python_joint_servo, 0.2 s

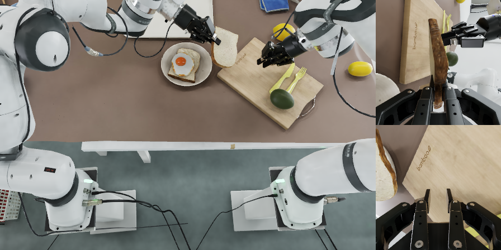R joints 13 -11 -13 -150 46 134 -27, 421 -291 68, 4 56 -83, -7 -83 -56, 29. L joints -12 35 -28 -96 -59 114 30, 470 -115 123, -45 -80 -40, -19 -35 92, 12. Camera -140 7 901, 36 -2 -93, -1 -100 2
right.servo_j([0.230, -0.184, -0.222, -2.617, 0.796, 2.330, -0.469])
right.gripper.move(0.029)
left.servo_j([-0.211, 0.610, -0.485, -1.675, -1.023, 1.998, 0.521])
left.gripper.move(0.012)

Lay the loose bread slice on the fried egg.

right.servo_j([0.230, -0.185, -0.223, -2.616, 0.796, 2.328, -0.469])
left.servo_j([-0.201, 0.602, -0.494, -1.689, -1.066, 2.021, 0.540])
